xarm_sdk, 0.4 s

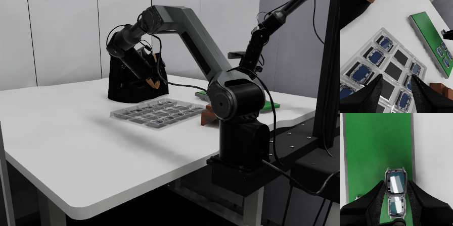R 377 -261 74, 37 -11 -92, -26 -97 1, 37. L 489 92 102, 3 -73 -68, -69 -50 51, 45. Camera -343 810 302, 70 -66 -27, -68 -73 0
right.set_servo_cartesian([376.7, -261.0, 73.6, 179.3, -22.8, -14.7])
right.set_gripper_position(313)
left.set_servo_cartesian([489.0, 91.9, 101.7, 142.9, -31.7, -32.3])
left.set_gripper_position(387)

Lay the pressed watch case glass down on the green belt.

right.set_servo_cartesian([382.1, -260.5, 41.7, 179.4, -24.6, -13.2])
right.set_gripper_position(261)
left.set_servo_cartesian([537.1, 110.6, 65.5, 179.2, -40.1, -78.7])
left.set_gripper_position(386)
